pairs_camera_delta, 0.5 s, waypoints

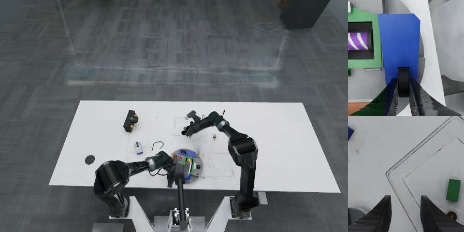R 70 93 1094, -64 35 68, 55 -41 73, 31. L 16 315 974, 26 56 79, -21 83 -52, 12. Camera 1059, -2 -53 -85

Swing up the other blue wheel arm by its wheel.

R: position x=-10 y=+57 z=-59 rotation rx=+5.4 ry=+4.6 rz=-9.6 grip=+1 | L: position x=-8 y=-3 z=-5 rotation rx=-2.8 ry=+10.4 rz=-7.1 grip=-12
